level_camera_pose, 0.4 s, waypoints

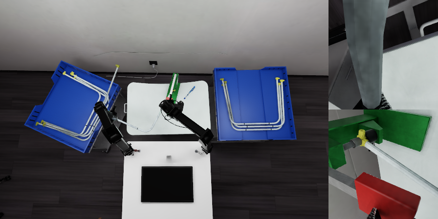R 1 1460 356, -10 79 61, -15 59 -79, 0. L -416 1563 239, 26 96 -11, 40 0 92, 13. Camera 1712, -2 98 20, 100 2 0
R500865339490579561485559421000 L396891310526596489540500592013

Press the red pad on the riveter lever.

R500870337490583556488554417000 L396891310526596489541500591000
